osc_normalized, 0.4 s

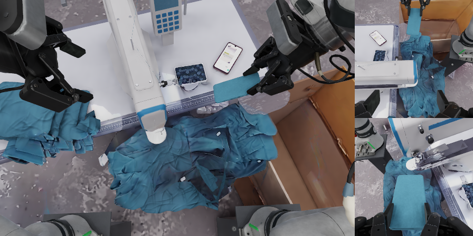R 356 -209 399, -13 54 -83, 99 -2 -16, 52. L 289 131 559, 11 -51 -85, -98 -22 1, 89. Camera 66 -11 926, 36 -3 -93, -4 -100 1

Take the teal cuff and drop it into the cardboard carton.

[0.033, -0.506, -0.500, -0.210, 0.121, -0.268, 0.73, 0.000, -0.004, -0.006, 0.000, -0.002, 0.005, -1.00]
